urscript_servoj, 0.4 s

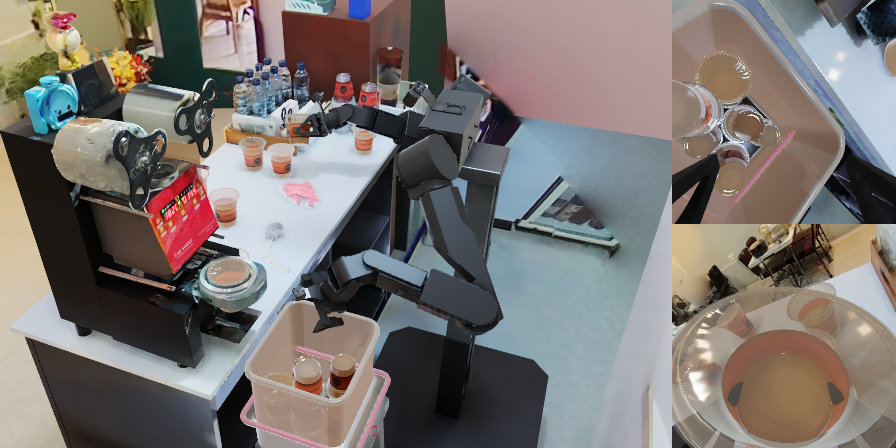R joints -29 38 25 -108 -72 -33 37, 534 -223 167, 84 37 -40, 12 -84 -52, 63. L joints -40 -37 37 129 71 46 -57, 202 463 54, 55 6 -83, 65 -65 39, 99. Camera -297 1525 1118, 31 -76 -56, -93 -38 0
servoj([-0.4985, 0.6556, 0.4378, -1.8822, -1.2570, -0.5792, 0.6534]) # right
rq_move(95) # right
servoj([-0.6989, -0.6388, 0.6445, 2.2567, 1.2366, 0.8036, -1.0030]) # left
rq_move(2) # left

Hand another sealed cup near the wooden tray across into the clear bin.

servoj([-0.4787, 0.5479, 0.4025, -1.9590, -1.3160, -0.6648, 0.6811]) # right
rq_move(200) # right
servoj([-0.5519, -0.5962, 0.6396, 2.3751, 1.3181, 0.8951, -1.0222]) # left
rq_move(1) # left
